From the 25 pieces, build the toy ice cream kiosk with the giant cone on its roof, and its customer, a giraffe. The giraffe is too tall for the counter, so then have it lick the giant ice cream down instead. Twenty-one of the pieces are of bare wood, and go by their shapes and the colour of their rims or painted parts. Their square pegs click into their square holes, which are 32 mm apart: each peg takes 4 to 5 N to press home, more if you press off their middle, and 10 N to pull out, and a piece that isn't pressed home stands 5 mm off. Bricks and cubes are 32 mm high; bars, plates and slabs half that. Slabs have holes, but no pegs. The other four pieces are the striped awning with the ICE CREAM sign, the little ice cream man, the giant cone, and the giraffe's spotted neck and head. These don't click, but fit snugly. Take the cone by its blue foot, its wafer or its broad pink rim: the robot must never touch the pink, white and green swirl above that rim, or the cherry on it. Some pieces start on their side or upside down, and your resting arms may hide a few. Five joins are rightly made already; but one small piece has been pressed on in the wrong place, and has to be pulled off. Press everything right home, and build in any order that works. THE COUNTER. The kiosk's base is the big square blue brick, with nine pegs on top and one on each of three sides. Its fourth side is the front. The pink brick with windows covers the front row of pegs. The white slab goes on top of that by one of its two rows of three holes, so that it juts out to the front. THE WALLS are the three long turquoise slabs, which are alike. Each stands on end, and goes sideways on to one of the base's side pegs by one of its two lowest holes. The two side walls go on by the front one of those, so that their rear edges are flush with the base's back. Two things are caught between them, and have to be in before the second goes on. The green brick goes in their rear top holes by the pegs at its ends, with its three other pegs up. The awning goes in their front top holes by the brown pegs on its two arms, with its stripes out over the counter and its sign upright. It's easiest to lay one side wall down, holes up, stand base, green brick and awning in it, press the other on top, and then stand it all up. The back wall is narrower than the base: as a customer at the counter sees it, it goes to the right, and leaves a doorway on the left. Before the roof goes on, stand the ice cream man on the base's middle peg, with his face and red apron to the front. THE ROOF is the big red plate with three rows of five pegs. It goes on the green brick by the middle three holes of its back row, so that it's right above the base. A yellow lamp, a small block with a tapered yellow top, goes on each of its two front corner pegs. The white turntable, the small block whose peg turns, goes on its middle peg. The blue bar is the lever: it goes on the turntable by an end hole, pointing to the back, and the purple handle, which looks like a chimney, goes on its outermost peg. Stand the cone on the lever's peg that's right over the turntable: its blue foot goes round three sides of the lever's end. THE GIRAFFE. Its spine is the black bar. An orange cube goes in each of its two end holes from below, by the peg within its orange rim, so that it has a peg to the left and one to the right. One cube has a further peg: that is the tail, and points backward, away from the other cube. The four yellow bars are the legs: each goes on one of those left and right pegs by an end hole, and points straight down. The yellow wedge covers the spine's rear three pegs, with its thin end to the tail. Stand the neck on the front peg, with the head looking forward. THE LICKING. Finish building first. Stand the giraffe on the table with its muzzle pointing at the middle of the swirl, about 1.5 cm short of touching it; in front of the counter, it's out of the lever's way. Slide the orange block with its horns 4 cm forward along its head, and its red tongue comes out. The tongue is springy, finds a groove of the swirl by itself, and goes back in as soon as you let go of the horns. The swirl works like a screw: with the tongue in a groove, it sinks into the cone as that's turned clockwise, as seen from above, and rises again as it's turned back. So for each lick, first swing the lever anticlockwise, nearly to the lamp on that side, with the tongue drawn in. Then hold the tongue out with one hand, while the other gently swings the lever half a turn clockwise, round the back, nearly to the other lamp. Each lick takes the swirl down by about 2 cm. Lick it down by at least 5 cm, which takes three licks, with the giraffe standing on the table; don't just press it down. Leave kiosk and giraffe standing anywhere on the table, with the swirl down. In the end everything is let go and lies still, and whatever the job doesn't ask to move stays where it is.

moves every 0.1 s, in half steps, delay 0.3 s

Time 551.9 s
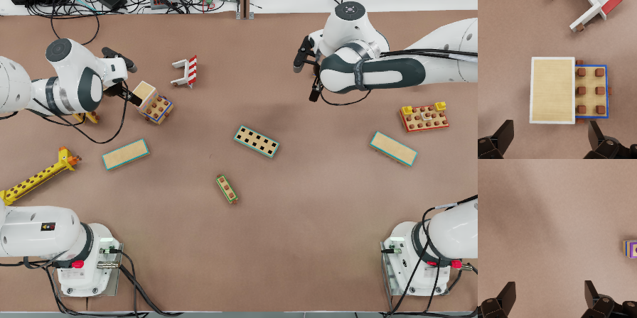C570 R561731400501600502538498593082e620605313 L395738395514597522585500447088e373598295

R570466513494492504500 L502506508
R578462519494492504500 L502506508
R562466513496494504500 L502506508
R562466517496492504500 L502506508
